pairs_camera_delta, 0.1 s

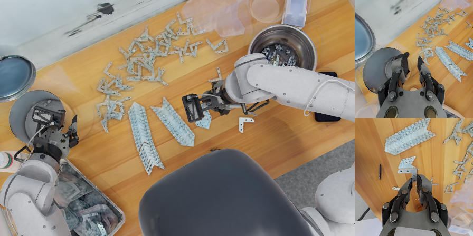R 93 -41 1224, -35 20 92, -28 -96 11, 10. L -280 1 1142, 20 -70 68, 96 27 -1, 20. Camera 1285, 0 -16 -99

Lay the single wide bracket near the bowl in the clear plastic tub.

R: position x=-31 y=+5 z=-11 rotation rx=-1.4 ry=-5.5 rz=+2.9 grip=-10 | L: position x=+24 y=+7 z=-2 rotation rx=+4.0 ry=+8.3 rz=+0.2 grip=+1
